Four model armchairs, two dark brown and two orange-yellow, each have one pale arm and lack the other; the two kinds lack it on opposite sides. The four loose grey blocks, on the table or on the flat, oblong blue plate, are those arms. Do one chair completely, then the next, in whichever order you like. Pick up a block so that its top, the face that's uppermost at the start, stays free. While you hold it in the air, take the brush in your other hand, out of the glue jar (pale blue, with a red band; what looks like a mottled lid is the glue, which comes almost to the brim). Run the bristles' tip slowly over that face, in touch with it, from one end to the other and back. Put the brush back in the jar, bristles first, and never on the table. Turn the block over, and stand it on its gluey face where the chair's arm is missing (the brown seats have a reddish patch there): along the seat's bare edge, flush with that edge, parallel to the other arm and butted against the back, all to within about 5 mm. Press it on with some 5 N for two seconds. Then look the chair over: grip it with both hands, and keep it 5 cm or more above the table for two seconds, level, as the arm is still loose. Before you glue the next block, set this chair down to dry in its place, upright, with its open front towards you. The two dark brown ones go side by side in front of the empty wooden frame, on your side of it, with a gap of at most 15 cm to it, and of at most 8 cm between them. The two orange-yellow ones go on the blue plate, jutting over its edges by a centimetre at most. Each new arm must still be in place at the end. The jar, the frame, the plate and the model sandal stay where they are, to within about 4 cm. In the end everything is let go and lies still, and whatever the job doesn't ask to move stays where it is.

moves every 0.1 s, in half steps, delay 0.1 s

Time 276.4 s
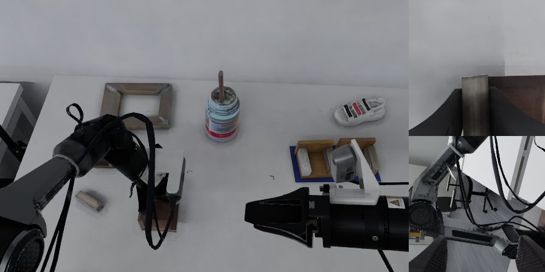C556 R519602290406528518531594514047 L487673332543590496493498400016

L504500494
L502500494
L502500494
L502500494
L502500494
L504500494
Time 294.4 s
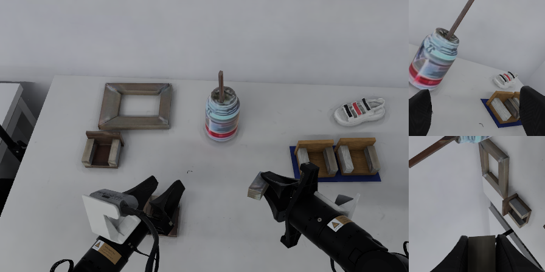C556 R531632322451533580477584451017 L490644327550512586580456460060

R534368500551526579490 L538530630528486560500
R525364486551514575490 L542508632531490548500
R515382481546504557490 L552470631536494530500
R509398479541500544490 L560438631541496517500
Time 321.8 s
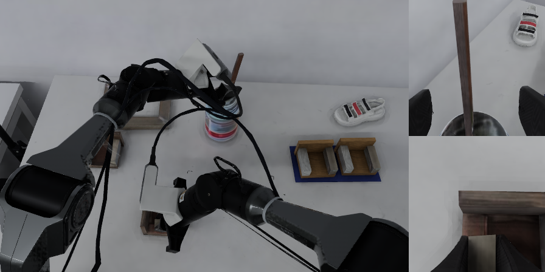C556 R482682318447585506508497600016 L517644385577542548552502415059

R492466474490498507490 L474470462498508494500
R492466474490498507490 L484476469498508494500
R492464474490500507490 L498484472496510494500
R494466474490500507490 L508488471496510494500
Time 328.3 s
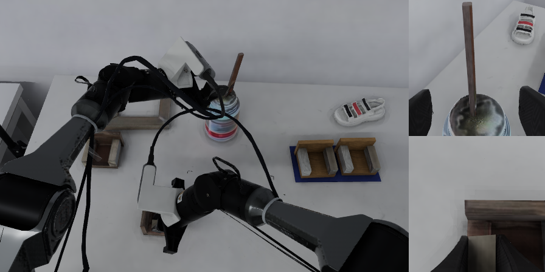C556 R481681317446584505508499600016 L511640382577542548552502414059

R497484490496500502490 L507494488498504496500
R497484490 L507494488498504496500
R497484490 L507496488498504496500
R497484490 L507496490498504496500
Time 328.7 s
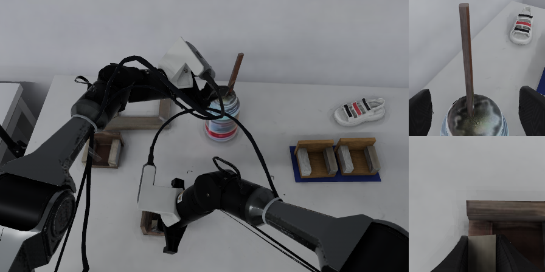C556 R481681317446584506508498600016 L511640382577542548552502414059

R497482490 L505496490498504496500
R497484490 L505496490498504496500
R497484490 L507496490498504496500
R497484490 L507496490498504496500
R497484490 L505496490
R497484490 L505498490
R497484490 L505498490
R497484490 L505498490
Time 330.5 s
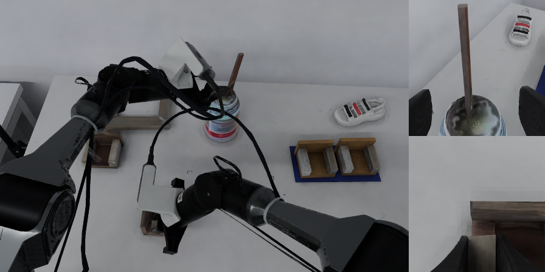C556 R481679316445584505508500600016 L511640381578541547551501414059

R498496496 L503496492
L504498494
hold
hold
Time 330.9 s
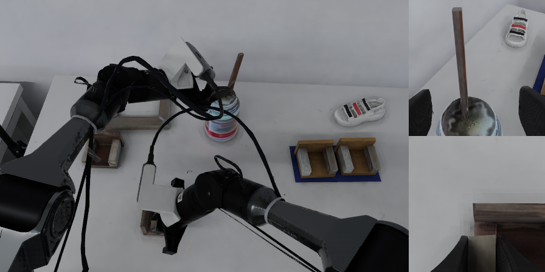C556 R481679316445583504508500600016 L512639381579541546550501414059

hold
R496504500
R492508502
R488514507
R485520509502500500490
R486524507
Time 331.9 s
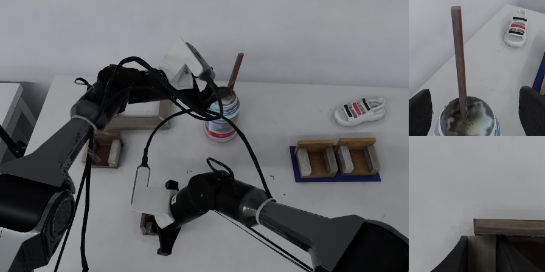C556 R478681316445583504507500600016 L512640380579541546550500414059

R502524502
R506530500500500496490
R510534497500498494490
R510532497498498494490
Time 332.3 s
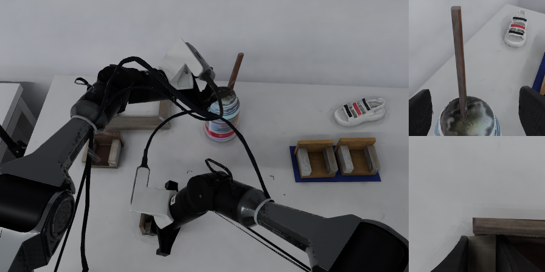C556 R478683316445584504508501600016 L512640380579541546550500414059

R510528497500498494490
R510528497500498494490
R510528497500498494490
R510528497500498494490
R510528497500498494490
R508528498
R510528497500498494490
R508526498
R508526498
R508526498
R508526498
R510526497
R508526498
R508524498
R508524498
R508524498
R508524498
R508524498
R508524498
R508524498
R508524498
R508524500
R510524497
R508524498
R508524498
R508524498
R508524498
R508524498
R508524498
R508524498
R508524498
R508524498
R510524497
R510524499500502494490
R510524499500504494490
R510522501500506494490
R510522501500506496490
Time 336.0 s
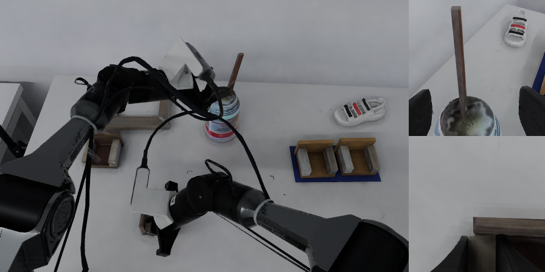C556 R478683316445584504508500600016 L512640380579541546550500414059

R508512502500506498490
R506502504
R506502504500504500521 L494490494504496508525
R506504504500504498521 L489482487509492515525
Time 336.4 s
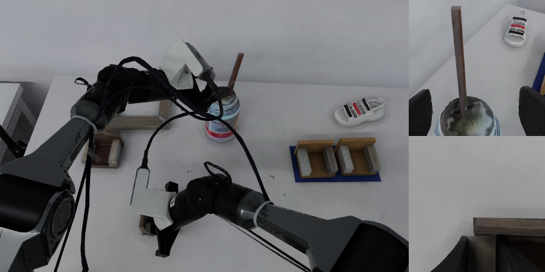C556 R478683316445584506510500600020 L512639380579541546550501414071

R506504504500502498516 L468458474524484529513
R500494506 L456442465536478538500
R502480506 L423428459553468549500
R506470504 L395422460566462556500
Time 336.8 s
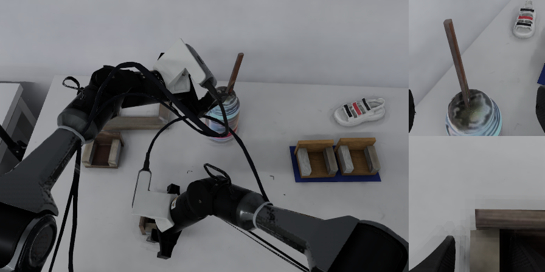C556 R479685315447585505510500600036 L507631374570545556553519418084

R512454507498500506500 L366428464574458564500
R521440509497500508500 L350432469580458567500
R532430526495498520500 L355430461586462567500
R539430540496498528500 L367424450592468568500
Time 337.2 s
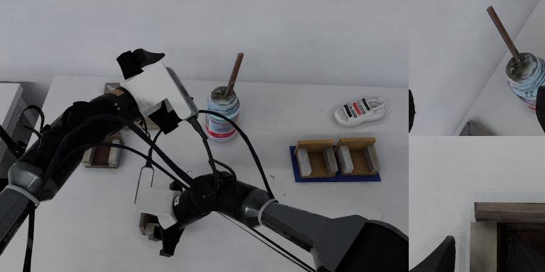C556 R481681316446584503510502600036 L488618362546537581552563442084

R544448559500498536505 L394422438590476563500
R529464544502498526505 L435436456571488546500
R529474548504498528500 L458430440575498543500
R525486543505502522500 L479432425577506539500
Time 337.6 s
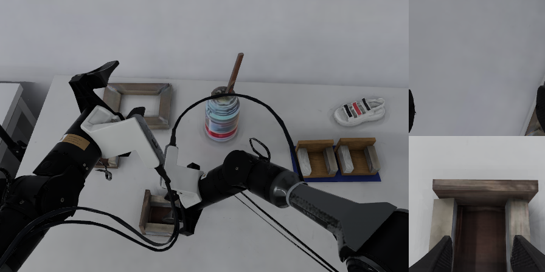C556 R487676325433575504509503600040 L472609348530512595530593478084

R525498543507502518500 L490430408583510539500
R514498527505504510500 L505440426568512530500
R505494512500502506500 L515452445554512523500
R498488500498500506500 L519464477537510514500
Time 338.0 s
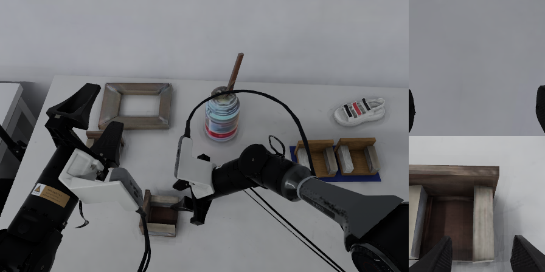C556 R491677331430571508510499599040 L468602333534488593513599507084

R498488498496500506500 L520474497525508508500
R498488498496500506500 L520480507518508505500
R500488498496500506500 L521482511516506503500
R500488498496500504500 L521482511516506503500
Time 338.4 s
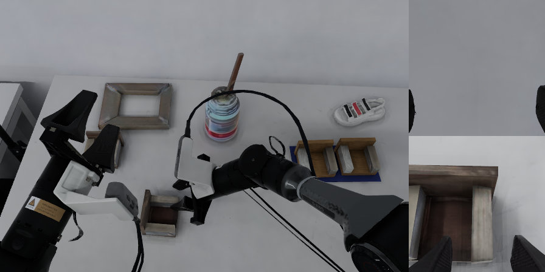C556 R490677331429570508510499599040 L468601331535485593511599512084

R500488498 L521482513516506503500
R500486500496500504500 L521482513514506503500
R498486498 L521482513514506501500
R498486500 L521484513514506503500
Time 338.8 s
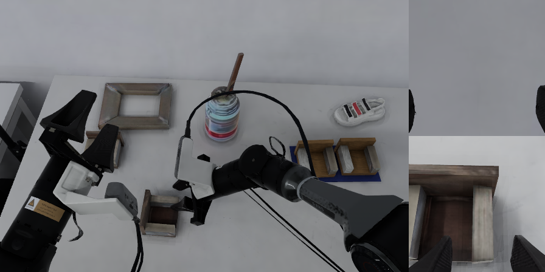C556 R490677331429570508510499599040 L468601331534485593511599512084

R500486500 L521484513514506503500
R500486498 L521484513514506503500
R498486498 L521484513514506503500
R500486500 L521484513514506503500
R500486500 L521484513514508503500
R498486500 L521484513514508503500
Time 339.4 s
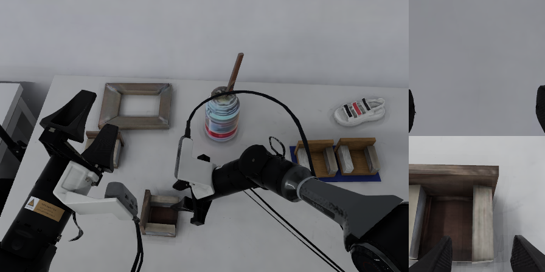C556 R490677331429570508510499599040 L468600331535484592511599513084

R498486498 L519486511512506501500
R500486500 L517488513510506499500
R500486500 L517490513510504499500
R498486500 L515490513510504499500
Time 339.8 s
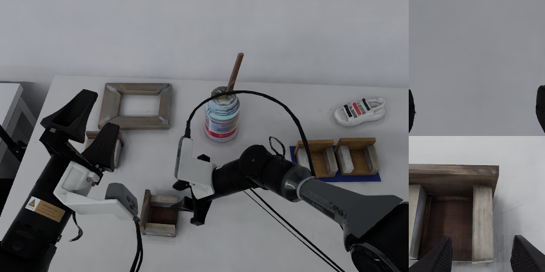C556 R490677331430570508510499599040 L468600331535483592510598514084

R498486500 L515490513510504501500
R500486500 L517490513510504501500
R500484500 L517490513510506501500
R500484500 L517490513510506501500
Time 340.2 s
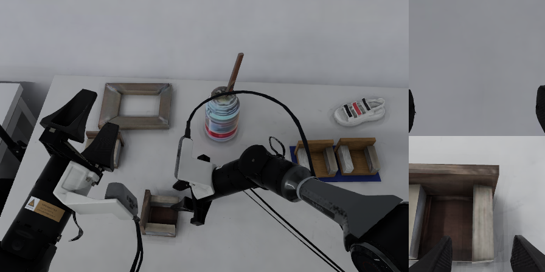C556 R490678330430571508510499599040 L468600331535483592510598514084

R498484500 L517490513510506499500
R498484500 L517490513510504499500
R498484500 L515490513510504499500
R498484500 L515490515510504501500
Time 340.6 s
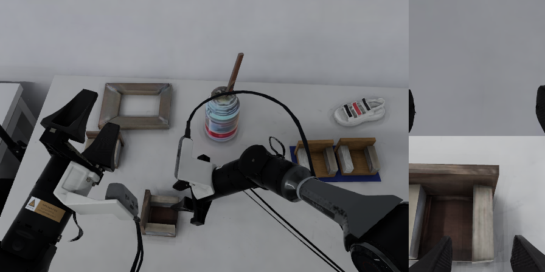C556 R490678330430571508510499599040 L468600331535483592510598515084

R498484500 L517490515510504501500
R498486498 L517490513510504501500
R498486498 L517490513510506501500
R498488498 L517490513510506499500
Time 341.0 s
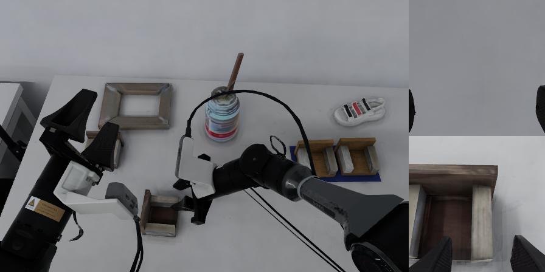C556 R491677331429570507510500599040 L468600331535483592510598515084

R498490498 L517490513510506499500
R498490498 L517490513510504501500
R496490498 L515492513510504501500
R496490498 L515492513508504502500
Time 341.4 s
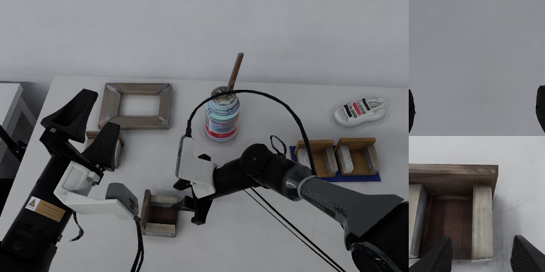C556 R491677331429570507510500599040 L468599331535482592510598515084

R498490498 L515492513508504502500
R498490498 L515492513508504502500
R488490503 L515492513508504502500
R478492505500502506500 L515492515508504502500
R466502506498502506500 L515492515508504502500
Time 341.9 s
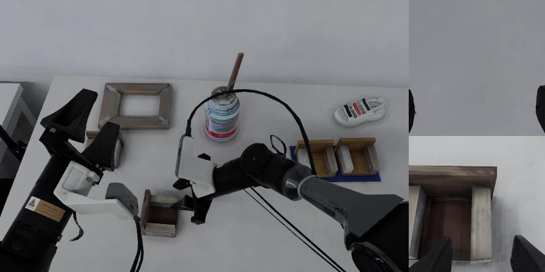C556 R490676332429570508510499599040 L468599331535482592510598515084

R456516503 L515492513508504500500
R454522503 L515492513508504500500
R456520501 L515492513508504502500
R466512500 L515492513510504501500
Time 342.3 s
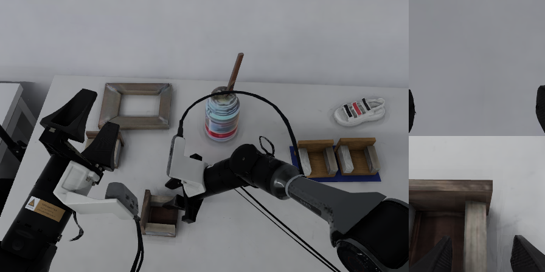C556 R484681332428569507510500599040 L468599331535482592511598515084

R474506502 L517492513510504501500
R484498501 L517492513508504502500
R488492501 L517492513508506502500
R490490499500502504495 L517492513508506502500
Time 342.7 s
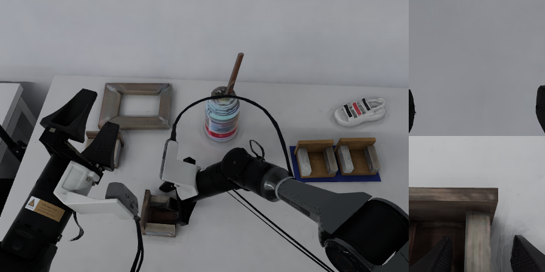C556 R482683332428569507510501599040 L468599331535482592511598515084

R490490499502502504495 L515492513508506502500
R490490499502500504494 L515492513510504501500
R492492498502500502494 L515492513508504502500
R494492496500500502494 L515490513510504501500
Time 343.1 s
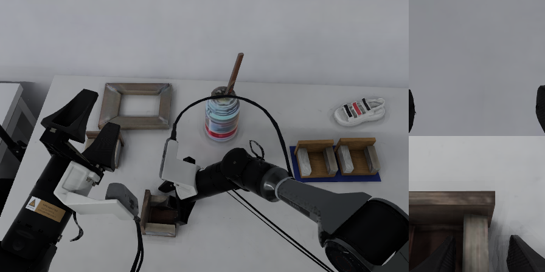C556 R482683333428569508512501599032 L469599331535483592510598515084

R494492496500500502494 L515492515508504500500
R492492497502498502494 L515492513508504500500
R492492497502498502494 L515490513510504501500
R494492496502498502494 L515492513510504501500
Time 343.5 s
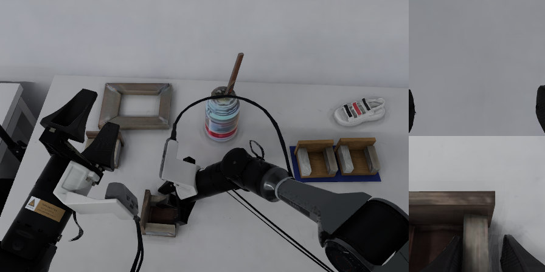C556 R482683332428569508512501599025 L468599331535482592511598515084

R494492496502500502494 L515492513510504501500
R494492498502500502494 L515492513508504502500
R494492498502500502494 L517492513508504502500
R494492498502500502494 L517490513508504502500
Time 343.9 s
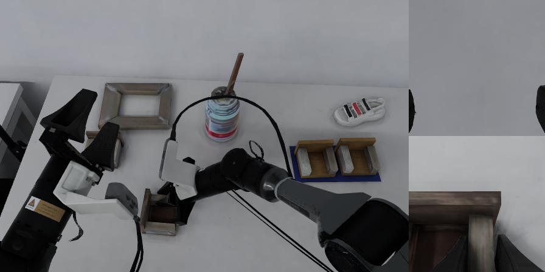C556 R482683332428569508511501599017 L468599331535483592510598515084

R494492498500500502494 L517490513510504501500
R494492498500500502495 L515492513508506502500
R494492498500500502495 L517490513508506500500
R496484496502498502507 L517490513508506500500
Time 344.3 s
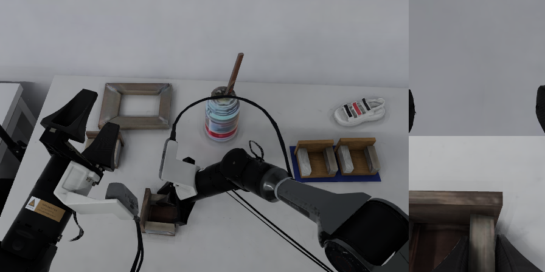C556 R482683332428569508511501599016 L469600331536483592510598515084

R496476494 L515490513510504501500
R498462496 L513490515510504501500
R500448496 L515490513510504501500
R502420500502502502500 L515490513510504499500
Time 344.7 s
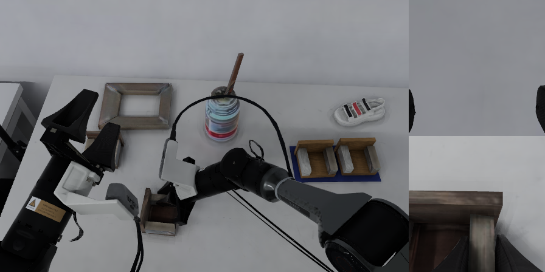C556 R482681332428569508511501599016 L469600331536483592510598515084

R502400506502506502500 L515490513510504499500
R507382510504514502500 L505500512508500502500
R511372513504518502500 L497510508508498502500
R519364515504524502500 L476536501504492504500
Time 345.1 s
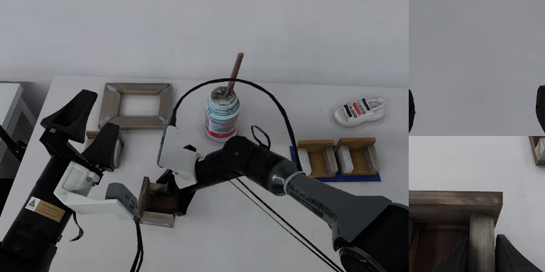C556 R483666333429570512517500599016 L468602331535484592509599513084

R523360517504528502500 L460552494504486504500
R531362516506532502500 L461564486502486506500
R535364518506536502500 L469568482500490506500
R541370515506538504500 L513558481499506510500
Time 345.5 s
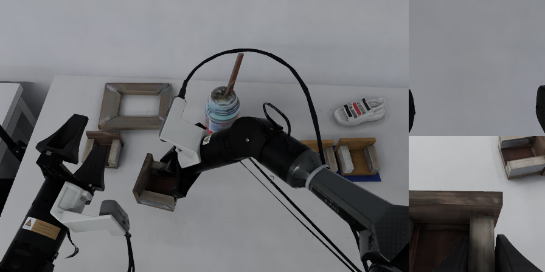C556 R487647334433571521530501595016 L461615328527491596506600507084

R545372515508540503500 L553546481499522512500
R541388515508536505500 L589522480501536512500
R539400516510534505500 L605508479501542510500
R527426516510526505500 L593498482502536508500
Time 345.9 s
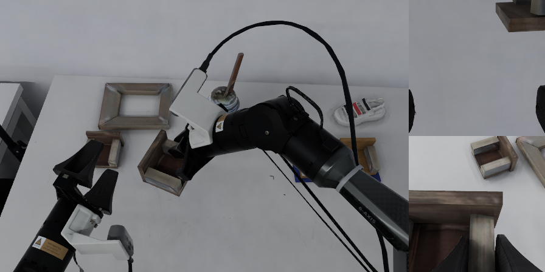C556 R495631334439573532547501588016 L469623323540498592501600502084

R519442517510520505500 L573494489502528506500
R507458518512512507500 L546484499506518502500
R499468518512508507500 L528480506508510500500
R495472520514506507500 L523480509510508499500
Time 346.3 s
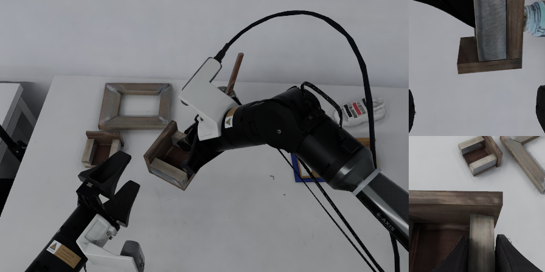C556 R497627334442573535553501585016 L476624320549501587499600499084

R493474520514504507500 L521480511510506499500
R493474520514504507500 L519480511510506499500
R495474520514504507500 L519478511512506497500
R495474520514504507500 L519478511510506497500
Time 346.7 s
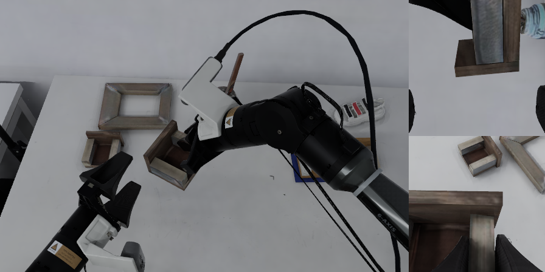C556 R497627333442573535553501585016 L476624320550501587499600499084

R493476520514504507500 L519478511510506497500
R493476520512504507500 L519478511510506497500
R493476520512504507500 L519478511512506499500
R495476522514504507500 L517478511512504499500
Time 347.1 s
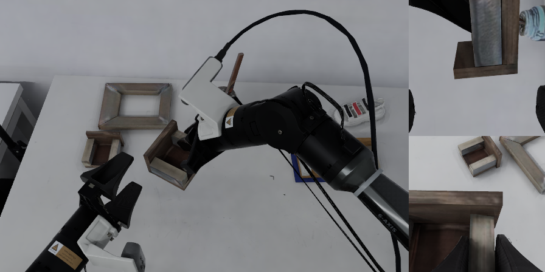C556 R497627333442573535553501585016 L476624320550502587499600499084

R493476522514504507500 L517478511512504499500
R493476522514504507500 L517478511512504497500
R493476522514504507500 L519478511510506497500
R493476522514504507500 L519478511510506497500
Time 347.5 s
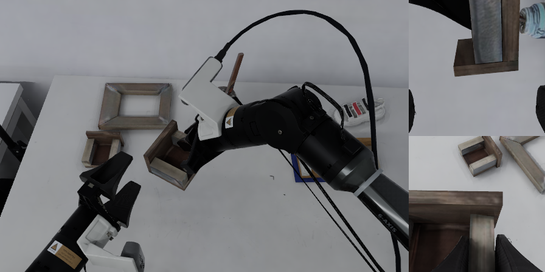C556 R497627333442573535553501585016 L476624320549501587499600499084

R493476522514504507500 L519478511510506497500
R495478520512504507500 L519478511510506497500
R495482514510502505500 L519478511510504497500
R497486508506502504500 L519478511512504497500
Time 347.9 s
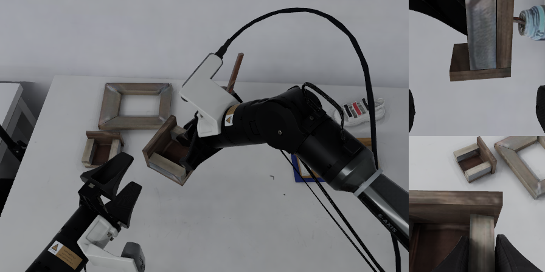C556 R497625335441571538554499584016 L476624320550501587499600499084

R498490506 L517478511512504499500
R498490506 L517478511510506499500
R498490506 L517478511510506499500
R498490506 L519480511510506497500
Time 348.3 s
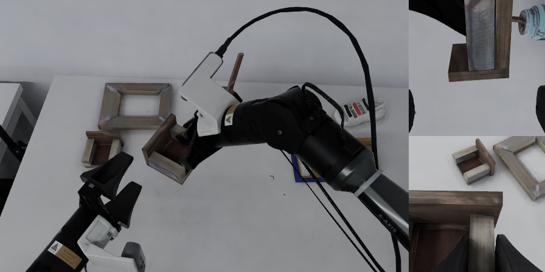C556 R497625335441571539554499584016 L476624320550502587498600499084

R498490506 L519480511510504497500
R498490506 L517478511510504497500
R498492504 L517478511512504497500
R498492504 L517480511510506497500
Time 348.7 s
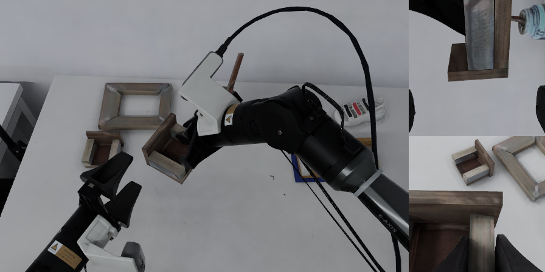C556 R497625336441570540554498584016 L476624320549502587499600499084

R498494502 L517480511512506499500
L519478511512506497500
L519478511512506497500
L517478511510504497500
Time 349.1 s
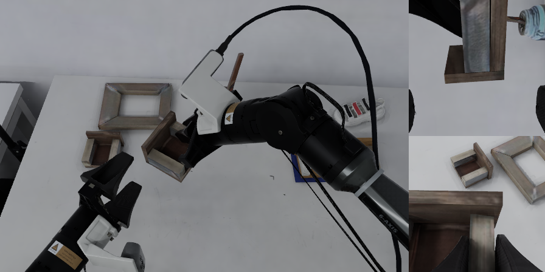C556 R497624336441570540554498584016 L476624320550501587498600499084

L517480511510504497500
L517480511510504497500
L519480511510506497500
L519480511510506499500
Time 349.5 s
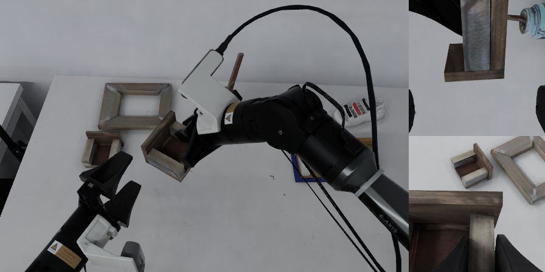C556 R497624336441569540554498584016 L476624320549501587499600499084

L519480511510506497500
L519480511510506499500
L519480511510504497500
L519480511510504497500
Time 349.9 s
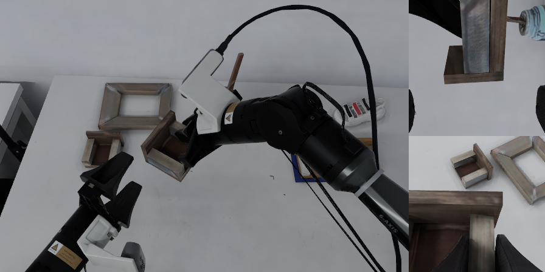C556 R497624336440569540554498584016 L476624320550501587499600499084

R500502500500500500490 L521476521514504497500
L526474528518506495500
L535472548522508493500
L544470559523510491500
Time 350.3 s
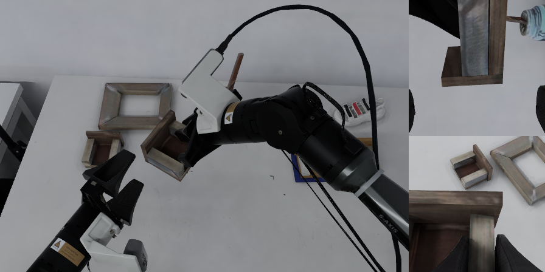C556 R496624336440569541555498584016 L477624323550499587500600501084

L548470561524508493500
L548468557522508493500
L537472544518506495500
L532470532518506493500
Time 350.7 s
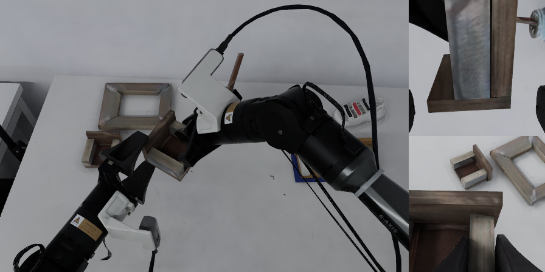C556 R496624336440569541555498584016 L481624331550497586500600504084

L525472518516506495500
L523474513514506495500
L520474507514506495460
L520476507514506495460
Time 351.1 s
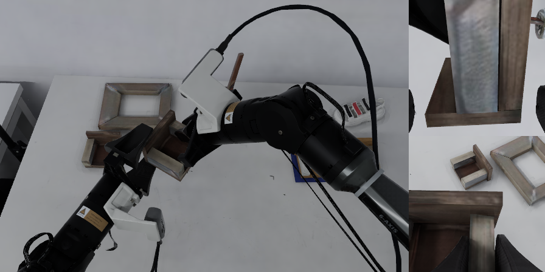C556 R496624336440569541555498584016 L483624333550495586500600505070

L518478507512506495460
L518478505512506495460
L518478505512506495460
L518478507512506495460
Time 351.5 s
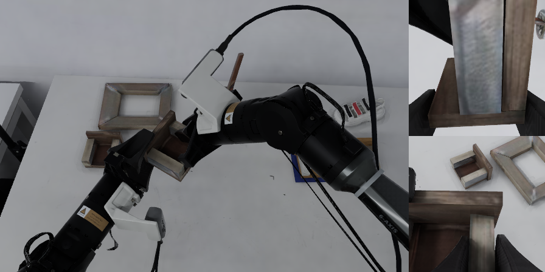C556 R497624336440569541555498584016 L483624333550495587500600505052

R502500498 L518478505512506495490
R502500498498500498490 L518478505510508495490
R502498498 L520476505512508495490
R500496498 L520472505512508495490
R500494500 L520468505512508495490
R500494498 L518468505512508495490
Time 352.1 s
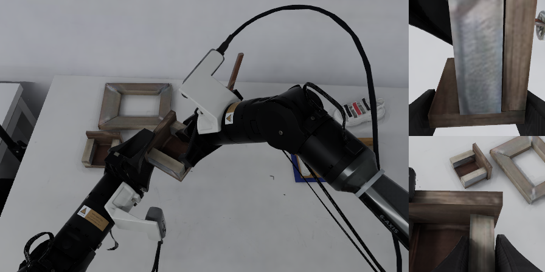C556 R497624336441569541555498584016 L483623333550495586501600505052

R498494498 L518468503510508495490
R498494498 L518468503512508495490
R498492498 L518468503512506495490
R498492500 L518468503512506495490
